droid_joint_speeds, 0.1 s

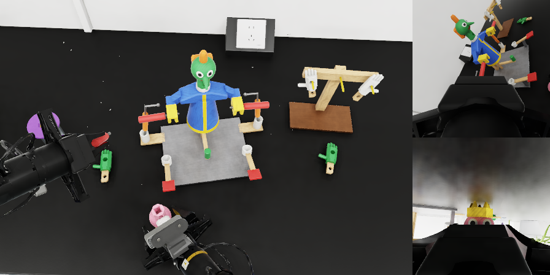R joints 54 119 -59 32 -28 -20, 356 79 48, 74 47 -48, -56 83 -4, 70. L joints 3 96 -76 -67 46 -53, 447 176 259, 64 -64 -43, -72 -30 -62, 13. Camera 135 -4 824, 49 -2 -87, -3 -100 1

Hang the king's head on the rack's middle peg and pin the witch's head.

[-0.02, 0.10, -0.12, -0.02, 0.02, 0.00, 0.18, 0.00, 0.00, 0.00, 0.00, 0.00, 0.00, 1.00]
